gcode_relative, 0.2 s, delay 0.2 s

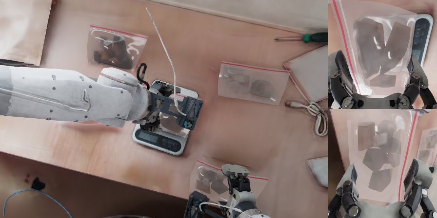R 296 -109 66, 57 35 -74, 79 0 61, 91. L 434 70 79, 28 -37 -88, -94 7 -33, 103. Camera 131 0 1043, 30 8 -95, 25 -97 0

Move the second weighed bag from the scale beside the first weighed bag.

T1 G91 G1 X15.1 Y20.8 Z13.4 A0.1 B-0.1 C0.1 S51.3
T2 G91 G1 X8.0 Y25.1 Z-1.5 A0.1 B0.6 C0.6 S63.2
